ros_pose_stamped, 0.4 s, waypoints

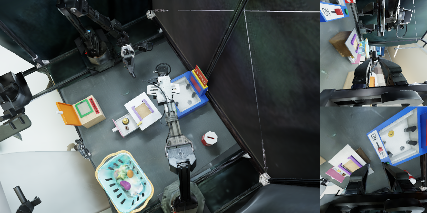R 171 14 155, 3 5 -100, 88 -47 0, 36. L 91 187 210, -21 -98 0, 0 0 100, 18. Camera -33 -301 1193, 15 26 -95, 86 -50 0
right_pose: {position: {x: 0.1709, y: 0.0143, z: 0.1553}, orientation: {x: -0.858, y: -0.513, z: -0.025, w: 0.013}}
right_gripper: {position: 0.0364}
left_pose: {position: {x: 0.0913, y: 0.1873, z: 0.2102}, orientation: {x: 0.704, y: -0.077, z: -0.074, w: 0.702}}
left_gripper: {position: 0.0183}

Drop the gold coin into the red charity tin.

right_pose: {position: {x: 0.2667, y: 0.0351, z: 0.0991}, orientation: {x: -0.862, y: -0.500, z: -0.070, w: 0.040}}
right_gripper: {position: 0.0368}
left_pose: {position: {x: 0.0914, y: 0.1873, z: 0.2101}, orientation: {x: 0.704, y: -0.077, z: -0.074, w: 0.702}}
left_gripper: {position: 0.0134}
